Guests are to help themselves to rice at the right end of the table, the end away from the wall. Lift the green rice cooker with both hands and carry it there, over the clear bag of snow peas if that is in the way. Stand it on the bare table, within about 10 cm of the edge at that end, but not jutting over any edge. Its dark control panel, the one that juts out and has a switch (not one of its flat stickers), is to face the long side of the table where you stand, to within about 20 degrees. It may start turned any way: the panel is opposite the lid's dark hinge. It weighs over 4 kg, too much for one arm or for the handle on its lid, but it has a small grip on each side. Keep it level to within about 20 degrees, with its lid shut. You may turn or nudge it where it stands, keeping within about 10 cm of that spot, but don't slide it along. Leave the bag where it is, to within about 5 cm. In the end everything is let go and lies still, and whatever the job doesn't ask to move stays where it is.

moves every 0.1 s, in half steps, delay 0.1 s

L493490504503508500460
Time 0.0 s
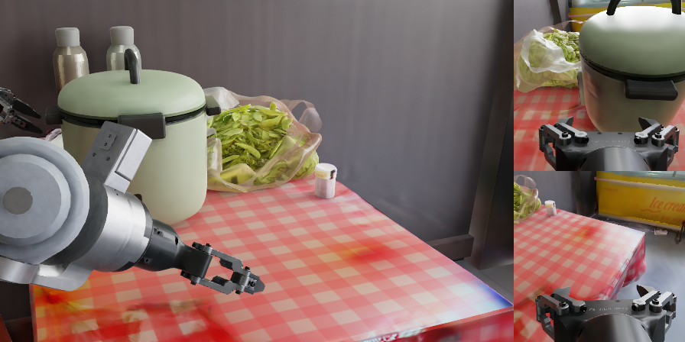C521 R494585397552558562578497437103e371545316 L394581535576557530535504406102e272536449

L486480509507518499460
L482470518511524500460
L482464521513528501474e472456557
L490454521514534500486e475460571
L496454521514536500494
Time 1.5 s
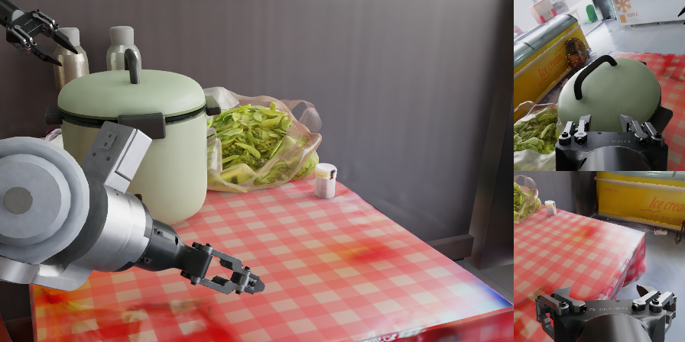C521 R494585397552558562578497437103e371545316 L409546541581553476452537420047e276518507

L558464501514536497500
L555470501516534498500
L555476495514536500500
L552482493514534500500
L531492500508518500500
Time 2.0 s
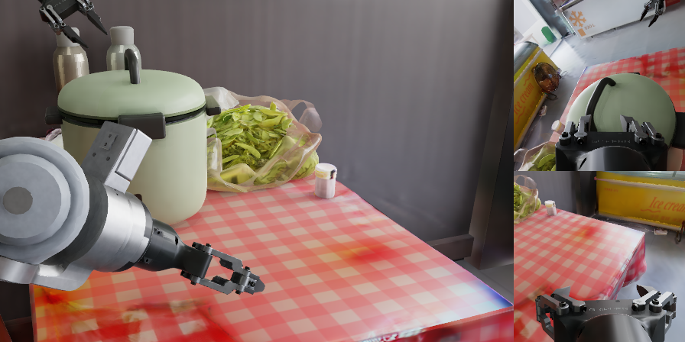C521 R494585397552558562578497437103e371545316 L424537539571557458430547447047e290504530

L525498497506518500500
L528500491508524500500
L530500490510522501500
L521506493506516500500
L516508493503512500500
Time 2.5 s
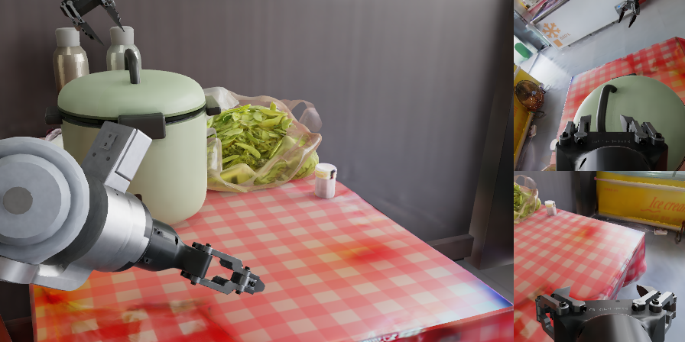C521 R494585397552558562578497437103e371545316 L431536537562560449422551465047e302493539

L513508493503508500500
L511506494503506500500
L508508494503506500500
L508508497503506500500
L508506494503506500500
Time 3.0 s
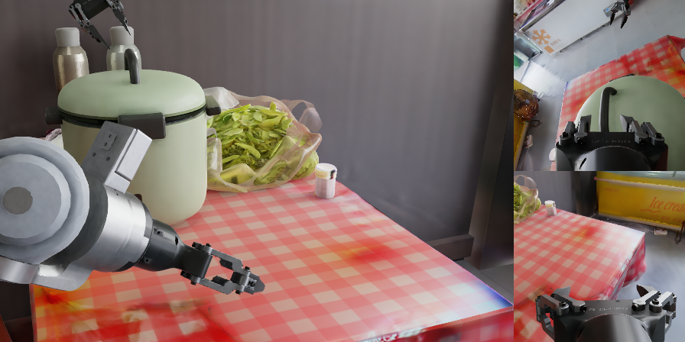C521 R494585397552558562578497437103e371545316 L434538535558561446420552472047e307490541

L508506494503506500500
L504504499
L501504501
hold
hold
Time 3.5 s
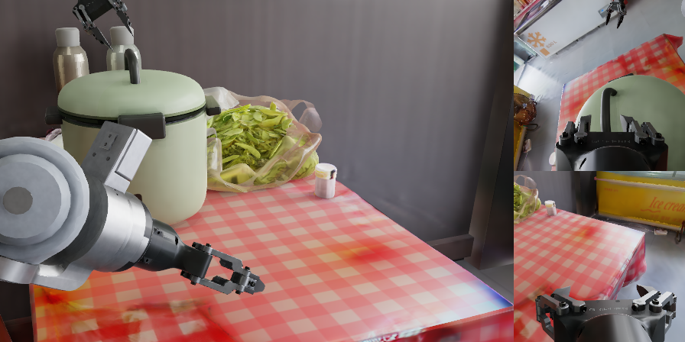C521 R494585397552558562578497437103e371545316 L436538534557562446419553475047e309488543

hold
L513516487
L524530473
L524536465
L522532466
L515522476
L510516482
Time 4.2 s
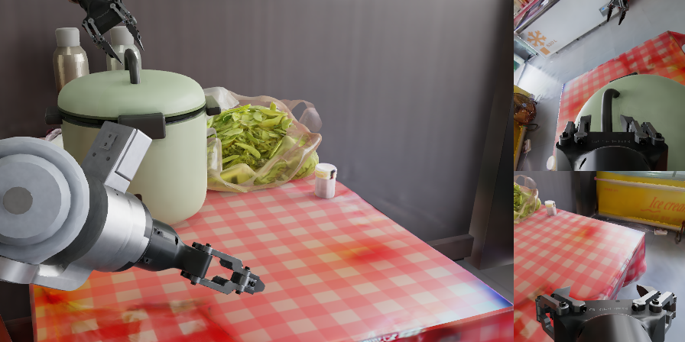C521 R494585397552558562578497437103e371545316 L441545528557562446419553475047e312487544

L506508491499500501460
L500504494499500501460
L499500499500500500465
L500498500500500500480
L501498499500500500480
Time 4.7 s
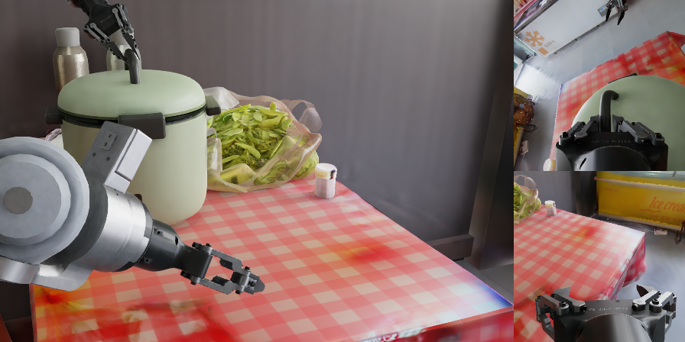C521 R494585397552558562578497437103e371545316 L442547527556562445418552475021e314486544

L501498499500500500480
L510496504500496500490
L521494510500494500490
L533490513500494503490
L540486517497494506490
L543486520497494509490
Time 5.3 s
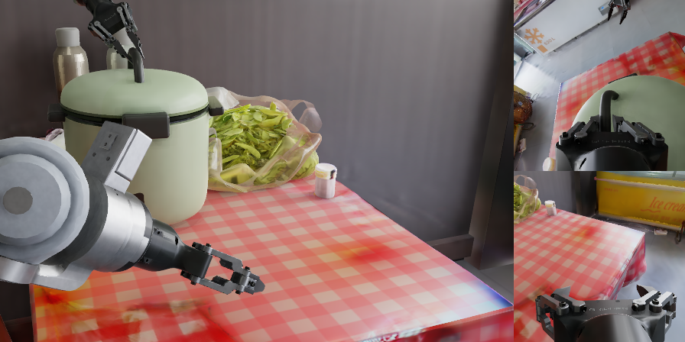C521 R494585397552558562578497437103e371545316 L445546527555563446417550474021e317485545

L545486522499496510490
L537490517494492509490
L526492511490486507490
L517496500483478509490
L518494496479474510490
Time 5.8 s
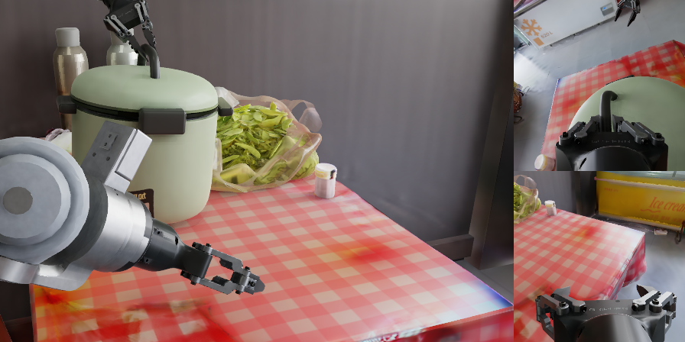C521 R494585397552558562578497437103e371545316 L451544527552565444414539466020e326480548

L518494496476474507482
L520494497475472506482
L523494500476470504482
L521494498476470504490
L521494498476470504490
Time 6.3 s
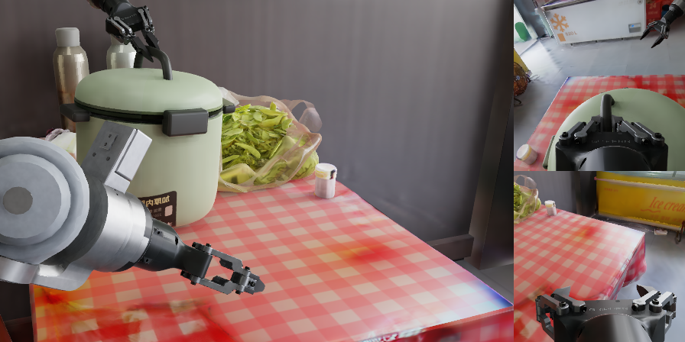C521 R494585397552558562578497437103e371545316 L454544523559557443422521441019e324482547

L523494500477468503490
L520494506483474503490
L516494507487480501490
L503498503500488494490
L491502497508492489490
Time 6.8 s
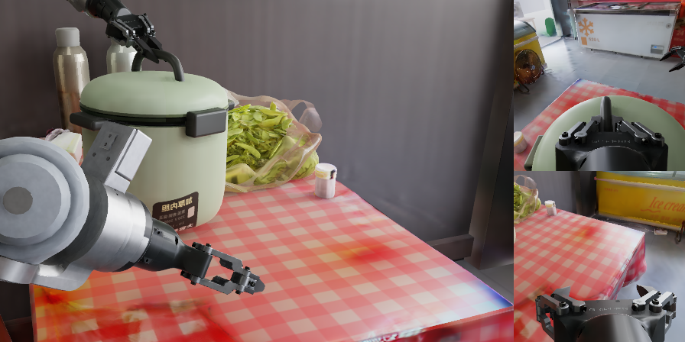C521 R494585397552558562578497437103e371545316 L457544520567550446435506425019e319485546

L483504489511496489490
L483504489510498490490
L476502476507504493490
L466504458503510497490
L473506462500508500490
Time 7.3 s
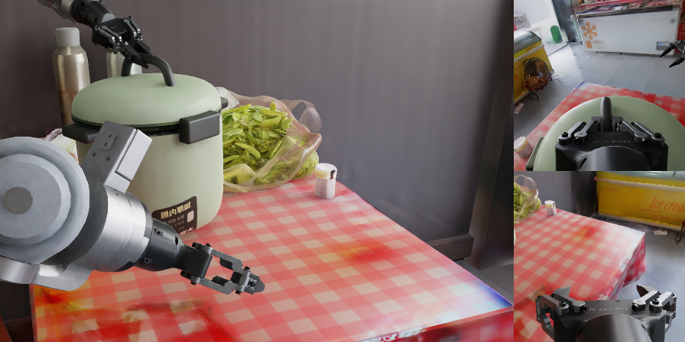C521 R494585397552558562578497437103e371545316 L452545515571549450436517425019e310489543

L471502455501508499490
L466500452504508499490
L463498446506508497490
L466498444507508496490
L471500455497502500490
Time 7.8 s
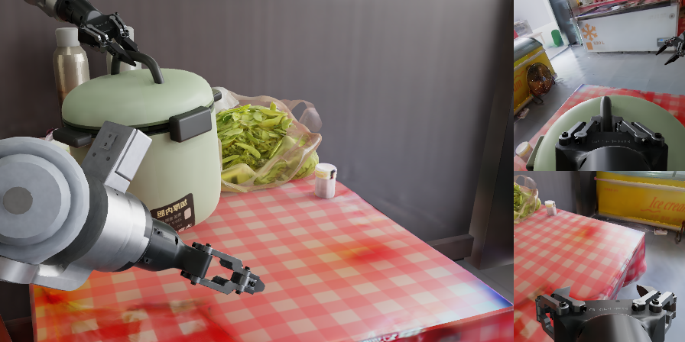C521 R494585397552558562578497437103e371545316 L447544510573548452436524427019e303493539

L476502468487494501490
L476504482480482503490
L474504483476476504490
L473504479479476504490
L472506475483476506490
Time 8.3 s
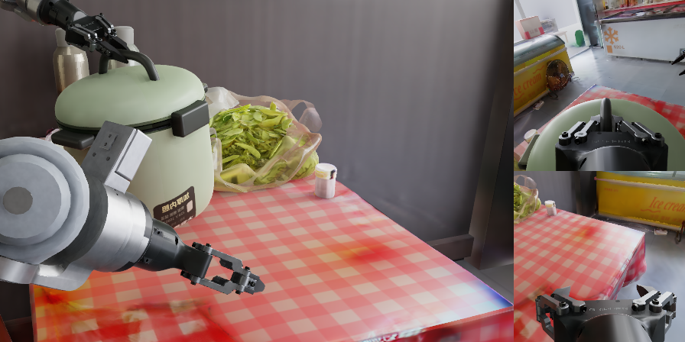C521 R494585397552558562578497437103e371545316 L444543512582543462451517414019e292500532

L470506470486476506490
L472506466484476504490
L473506462484476502490
L473506459484476502490
L477508455484484504490
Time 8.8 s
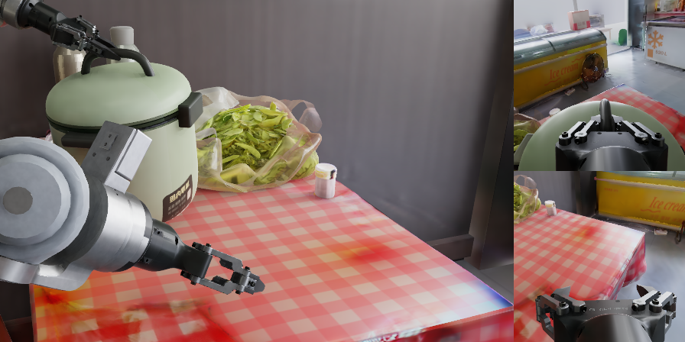C521 R494585397552558562578497437103e371545316 L439542517590541486481508402019e281508519

L483508452483490506490
L490512459484500507514
L494514469487506504507
L497518480487508504500
L497520492487506504500e507478516
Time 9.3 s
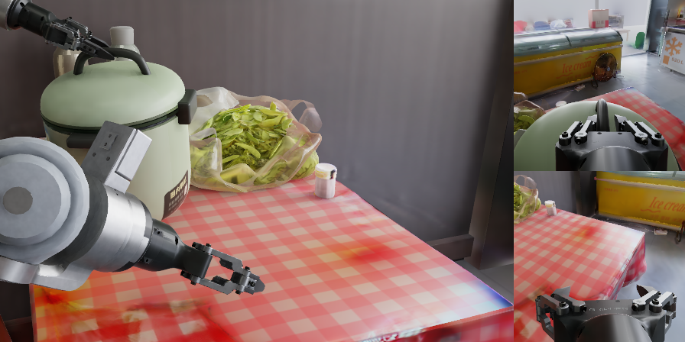C521 R494585397552558562578497437103e371545316 L437542517591541492491500400029e277511514

L499520490486508506500e507476518
L497522489486508506500
L496518490489506506514
L496516487492504503500
L496514490494502503496
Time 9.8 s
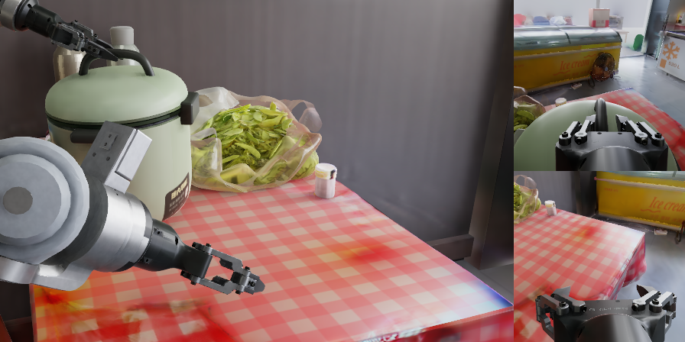C521 R494585397552558562578497437103e371545316 L437544522591541489491494401037e279508517

L497510492494502503489
L497508489494504503491
L497508489494504503500
L497508489496504501500e501486504
L499506487e501484504
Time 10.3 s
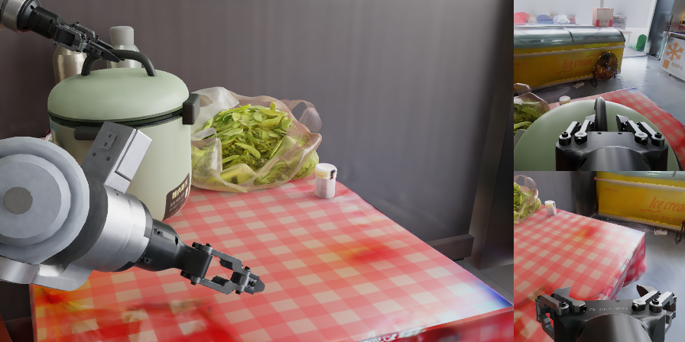C521 R494585397552558562578497437103e371545316 L437544525591541490492493401034e279508517

L498506484
L498504482
L498502479
L498502476
L498502476
L500502477
L500502477
L498502476
L514500494494500503485
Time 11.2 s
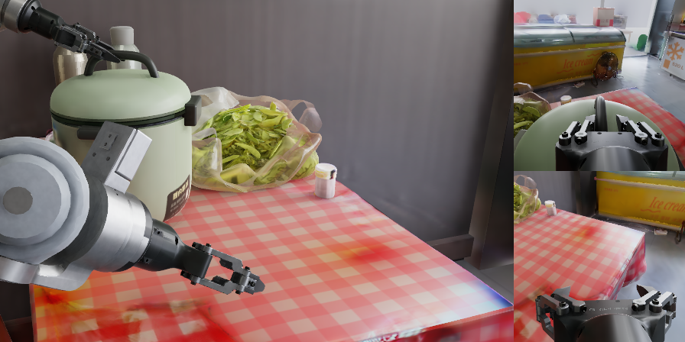C521 R494585397552558562578497437103e372545316 L437545526591541490493493401034e280506518

L528500511490494504485
Re507480479 L521500521493496501470
Re510474473 L506502531497496500478
R497504500 L502498541496494499482
L502492552494494500482
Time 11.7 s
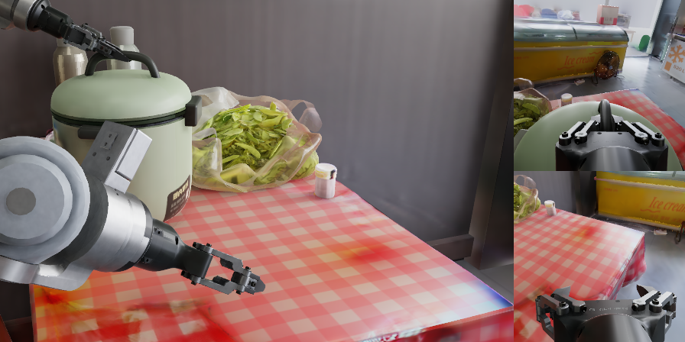C521 R494585396552558562578497437103e373542313 L440545529590542490495487401019e283505522

L502490564492494500482
Re511474474 L502488572492492500490
Re513468470 L506490565493484501490
R496504499 L507494555492478503490
L513498544490472504490
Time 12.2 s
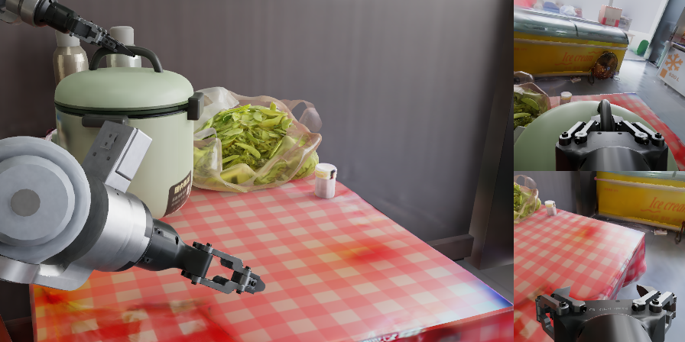C521 R494585397552558562578497437103e374540310 L441543534590542487497477403019e285504525

L517500537486466506490
Re513474476 L517502531484466507490
Re517470472 L516504527486468509490
L516504530486468509490
L516502535486468506490
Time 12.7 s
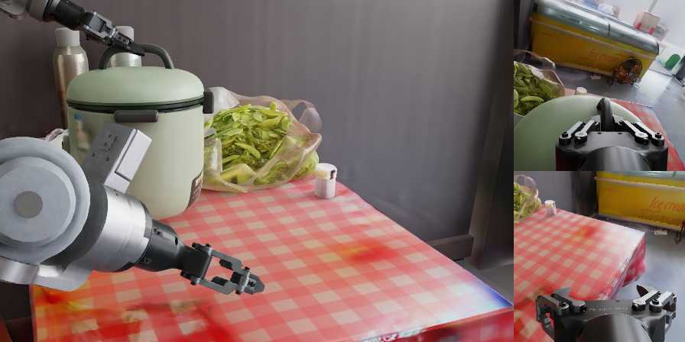C521 R494585396552558562578497437103e375536307 L447543537588547503523462411020e289502528

L512502537490472504490
Re514474477 L507502535493478504490
Re517470474 L504504524500486503514
L502506518506490503506
L504508513510492504500
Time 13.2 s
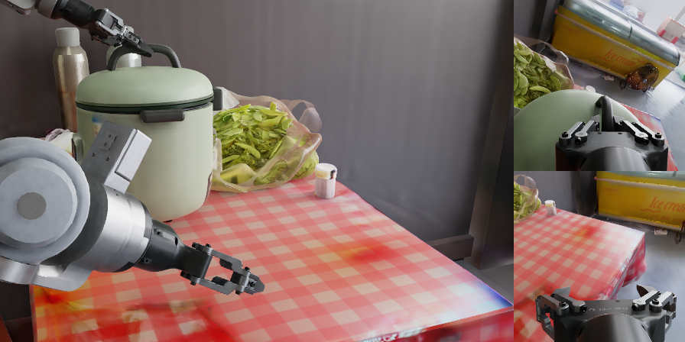C521 R494585396552558562578497437103e377533305 L450544537585551511537456418025e294499533

L506506508511494503500
Re515474479 L506506508511494503500
Re518470476 L506506511510494501500
L510504496507498501529
L511502483504500501529
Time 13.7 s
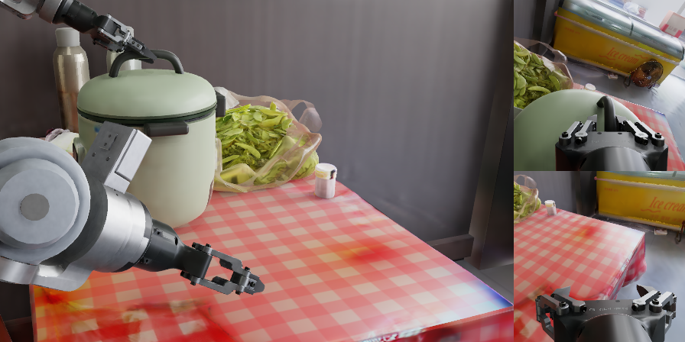C521 R494585396552558562578497437103e379530302 L452546532584553514538462415033e297497536

R504494516497496492460 L499484490503500500520
R507488530497492483460e527484481 L484472487500502500505
R505482547496488476469e531486480 L477462506516506498500
R499486550494486475488 L476462513531512497500
R492482557494484475500 L475468520535514496500
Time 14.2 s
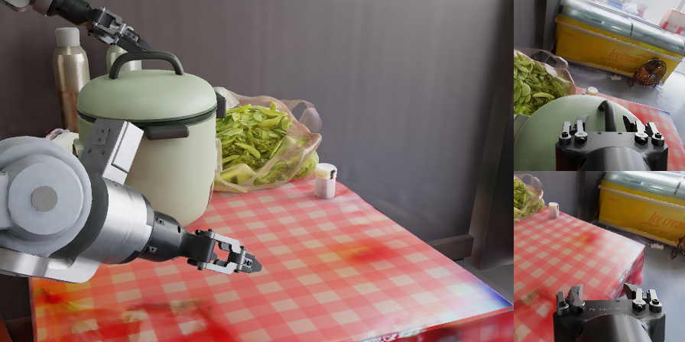C521 R495583402556553563580484442064e383529300 L449541533584552517536471411057e295498534

R492482557494486475500 L475472523534514497500
R486480559494486475500 L475480531534514497500
R482482561496484473500 L478482537534514497500
R475482562497484475500 L475492545533512498500e467502465
R473486561496486476500 L475494551535512498500e469496466
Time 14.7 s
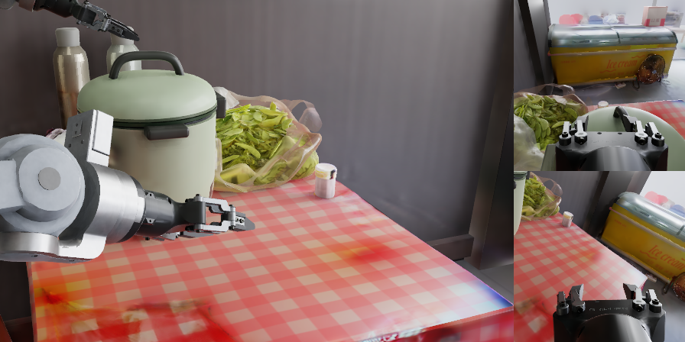C521 R493579416560543568580460455063e389531299 L443535540588543521522501403057e285505524

R469484565496486476500 L473500555535512498500
R466482565496484476500 L475502557534512497500
R462484564496484476500 L475508560534512497500
R464486562496486473500e528522505 L475512560535512498500
R461488562496486476500e527526510 L475520560534512500500
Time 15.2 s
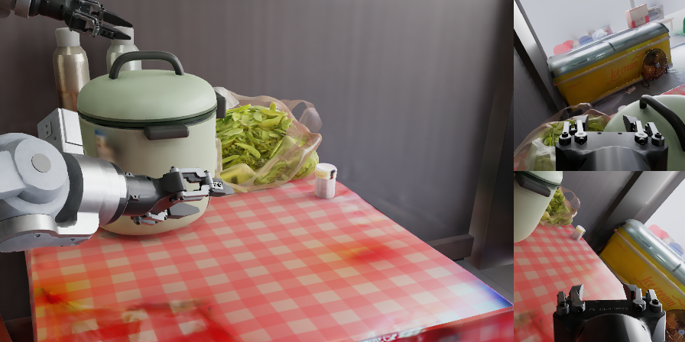C521 R486575431560533573572439468063e397535299 L437535553592533522510534407057e278504517

R459488561497486477500 L473522558534512500500
R459488561496484476500 L472526557534512500500
R458492560494484475500 L472528554533512498500
R458492557496486476500 L472534551533512498507
R457494558496486476500 L472536551534512500507
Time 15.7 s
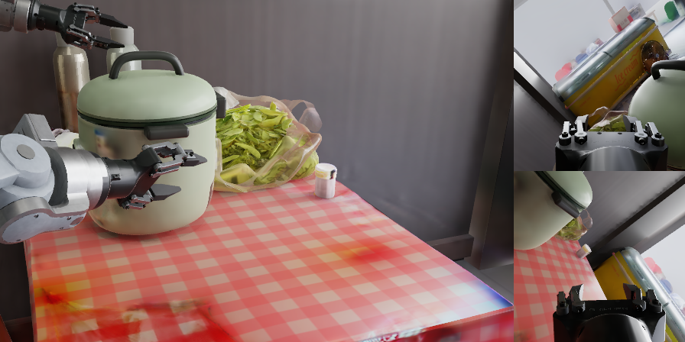C521 R477572447557523579558421481063e404543303 L431540565595524519500563422057e277503515

R458494557496486476500 L475538545534512500505
R458496554496486476500 L475538540535512498500
R458498551494484477500 L476544533535512498500
R459500550493484476500 L478544528534512500500
R464498548494486475500e514530525 L477546520534512500500
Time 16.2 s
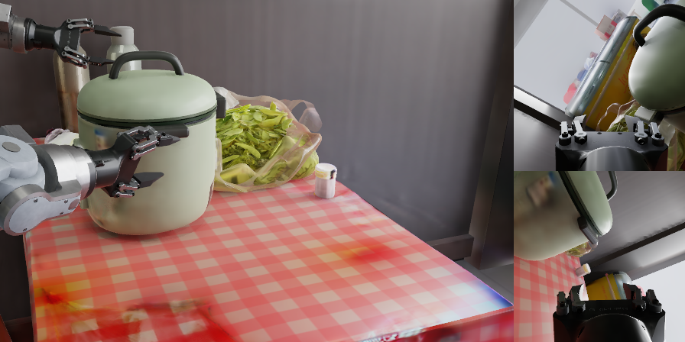C521 R467570461552515584539408492063e410551308 L426548573598516514493585448063e279502518

R462500547496486476500e510528527 L477544517535512498500
R465500544494486477500 L480546506534512500500
R468502541493484476500 L482544502534512500500
R471502538494484475500 L486544492534514500500
R475506534494486477500 L489540489531512500500
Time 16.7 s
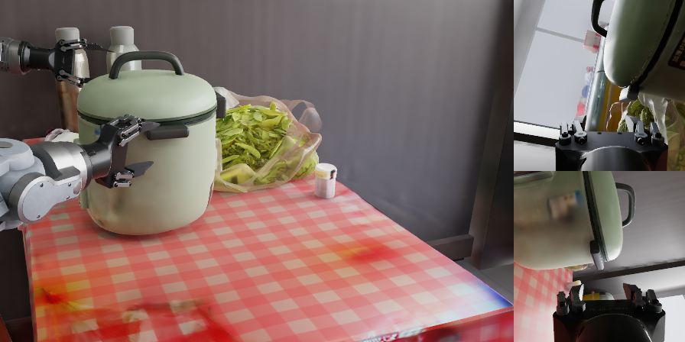C521 R460569472544508589516401501063e415558315 L421558574599511506490597479063e283501523

R482508521496490487500 L493528493520506500500
R487504513499494496500 L496520490511504500500
R489504509500496497500 L497518486508504500500
R489504509500496497500 L497518486508504500500
R490506507 L499514490507502501500
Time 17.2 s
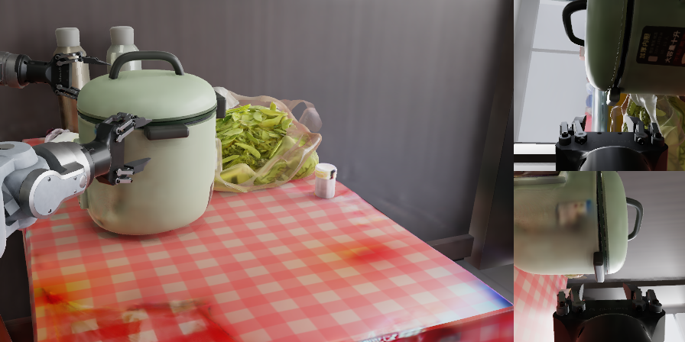C521 R457569477540506592506400505063e418561318 L420564571600509502491599495063e286500526

R492506506499498499500 L500512492504502501500
R492506506 L500512489504502501500
R493504504500496500500 L499512487506502500500
R492504503 L499510487
R493506501499498499500 L500510489503502500500
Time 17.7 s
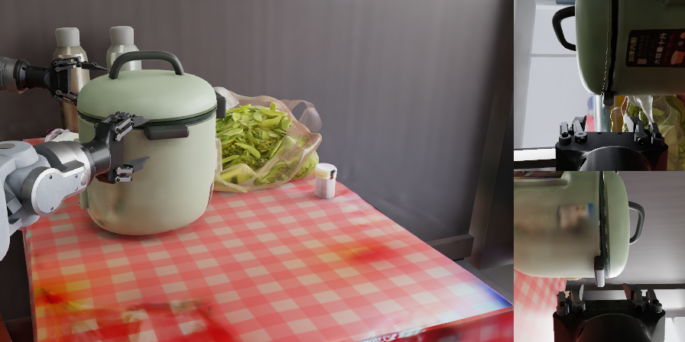C521 R456569479539506592504400505063e419562320 L420566569600509501491600500063e287500527

R493506501 L501506493
R494504500 L500504497
R494504497
R494504497
R494504497
R494504497
R496504496
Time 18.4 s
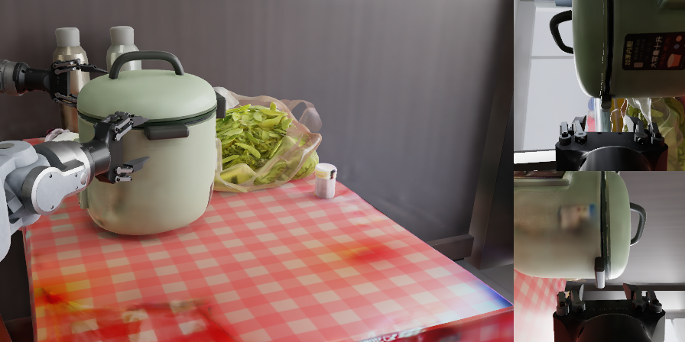C521 R456569480538506592503400506063e419563320 L420567568600509500491600502063e287499528

R497502497
hold
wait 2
R509504528 L531504497500502500500
R516506555 L561508495500504500500
R517504556501502499500 L561504493500506500500
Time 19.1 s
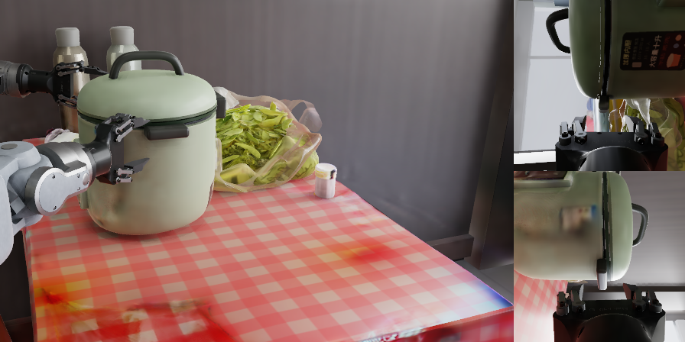C521 R456570483538507592504400506063e419564323 L424569567600510500491600502063e291498531

R519504555 L554508497
R520506562500504500500 L559510500500504500500
R517502548500502500483 L549506495501504501483
R510502532501500501483 L530506501501500501483
R506504514500500500460 L510504501500498500460
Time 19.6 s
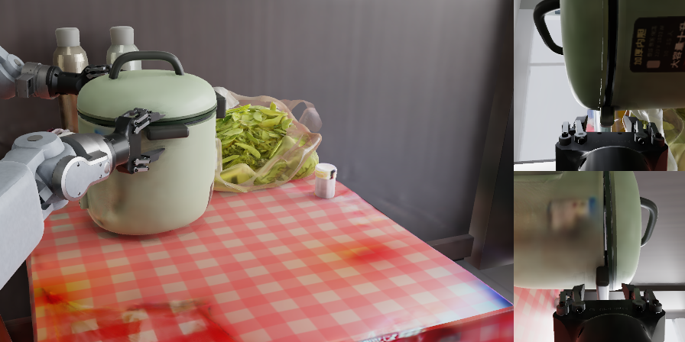C521 R460571495540506592503400505059e420573336 L437570566599510496491600502059e307493542

R503502506500500500460 L504500499500500500460
R500502503500500500460 L499498501500500500462
R500500503500500500478 L499500501500500500480
R499502501500500500479 L499500501500500500480
R499502501500500500479 L499500501500500500480
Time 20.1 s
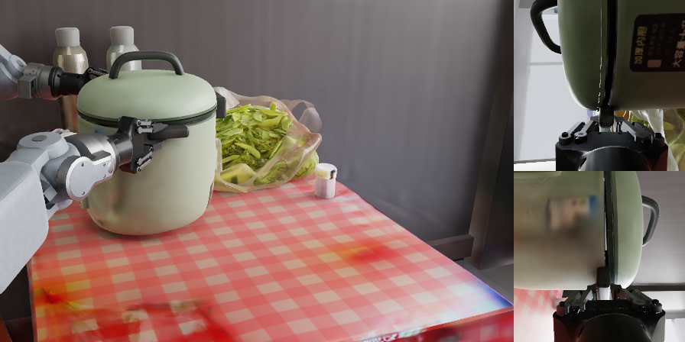C521 R461571497539506592503400505022e420574338 L439570566599510496490599503021e308493542

R500502503500500500479
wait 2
R500488503 L500484500500500497490
R500476503500500497490 L500468500
R500466503503500494490 L500456500500498494490
R499456501506500494490 L506444500501500490490
R499444501507500496490 L513434501503500489490
R501432501507500496490 L518422504501500487490
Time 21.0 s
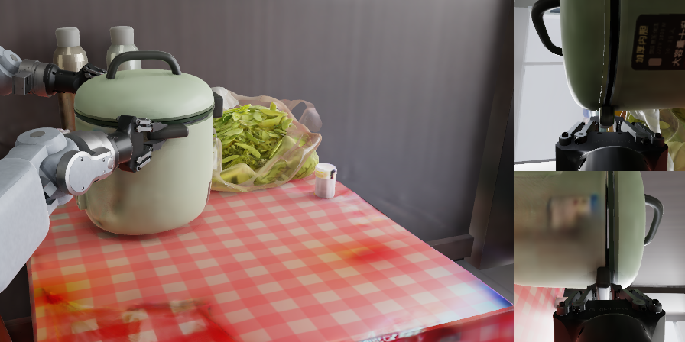C521 R460571497539508592502400508022e421574338 L436570565599513496487599502021e302495539

R503414503508502494490 L523402506501500484490
R504396504511502494490 L526386508503500483490
R503380506514500494490 L530372510504500482490
R506372506516500493490 L531364508506500480490
R506382503516500493490 L528374508506500480490
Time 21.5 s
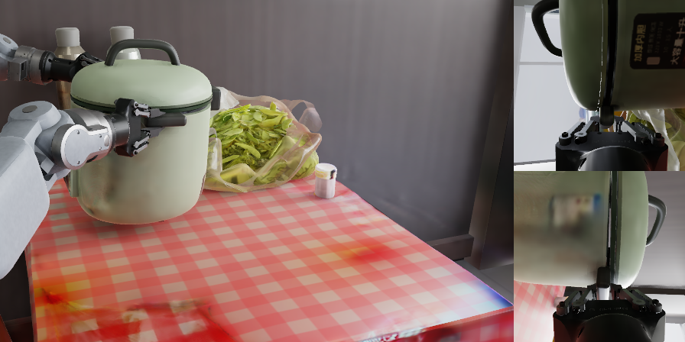C521 R460564496539512591503401512022e423574340 L435563565599516496484599501021e293498533

R504396501516502493490 L525388506504500482490
R504418501514502494490 L524410504503500483490
R504430501514500494490 L523422506503500483490
R504436501514500494490 L521428504503500483490
R504438501513500493490 L521428504503500483490
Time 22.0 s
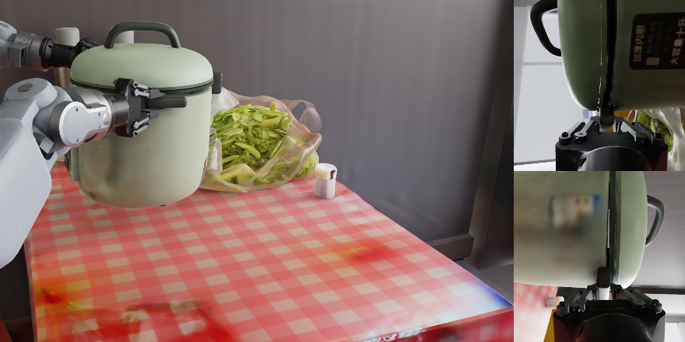C521 R460557497539511591503401511022e424575342 L435556566599515496485599502021e290500530

R504438501513502493490 L521428504503500483490
R504436501513502493490 L521428504503500483490
R501448501511500497490 L518438504503500486490
R500472500507500499490 L516452501503500489490
R501488499 L511468500501500493490
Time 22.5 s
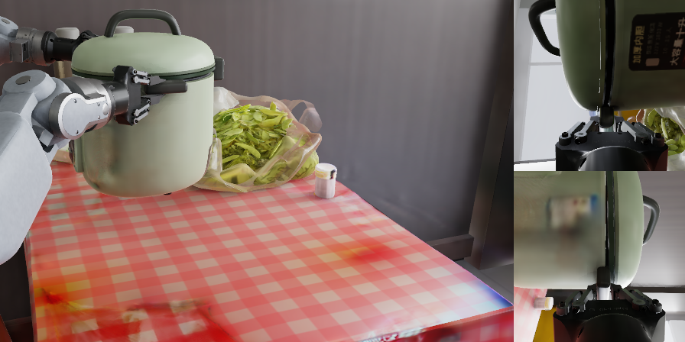C521 R461550497540505592501400505021e425575343 L437551566599510496490599503021e290501530

L507480499
L504484499
L503488500
R499504501 L503490500
R499504501 L503490500
R513504493 L517490491
R525504483 L530490481
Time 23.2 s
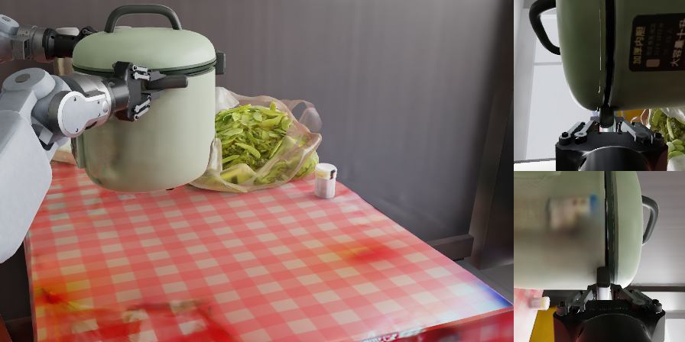C521 R461549497540504592501400504021e425575342 L438548566600509497492600503021e290500530

R546502467 L548494466
R558500459 L556498457
R544500470 L538500467
R542500471 L535500470
R551502463 L546504464
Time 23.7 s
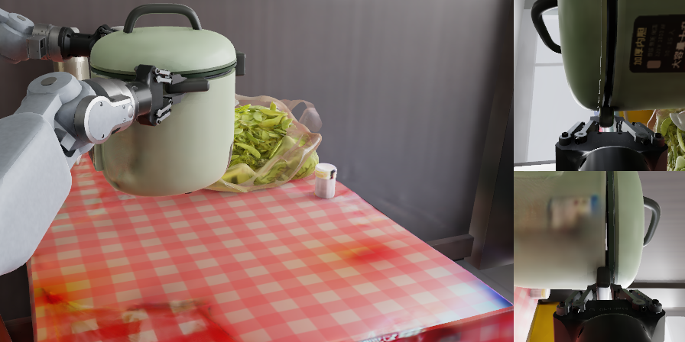C521 R471549490539504592501400504022e429571335 L449547560600508497492600504022e297496536

R569500453 L559504454
R546498470 L535502470
R545500471 L531504472
R554504463497500503490 L544508467500500503490
R573502451 L558506456
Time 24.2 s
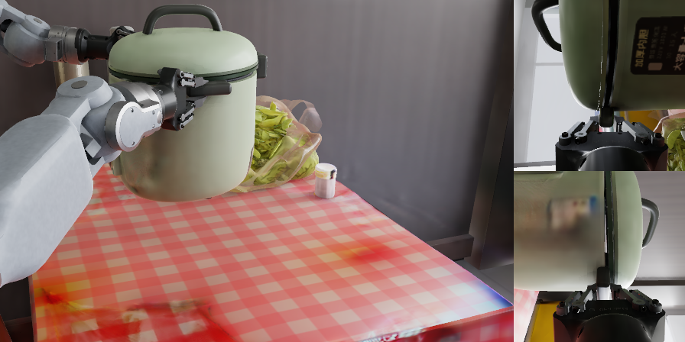C521 R480549483539504592502400504022e432566328 L459547553600507497493600503022e306492541

R551498469 L534500472
R549500470e503486483 L531500474
R559502463e504480476 L545500469
R576500451 L561498459503504500490
R555496467 L537492474
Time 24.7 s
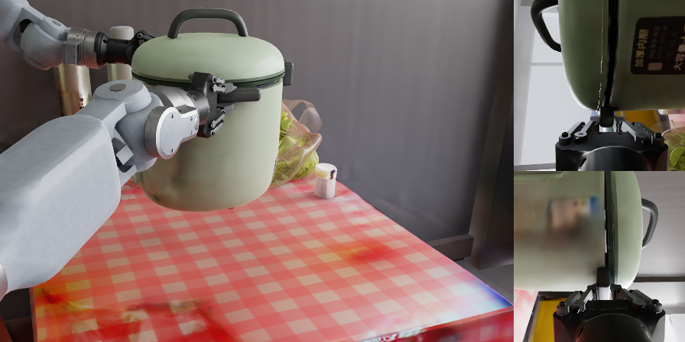C521 R493549474538506592503400505022e434560321 L472548544600509497491600501022e321488547

R555498467 L534494477
R559502460499504501490 L545500471
R577500450497506500490 L559498460
R555494467 L535492479
R556494466 L535492479
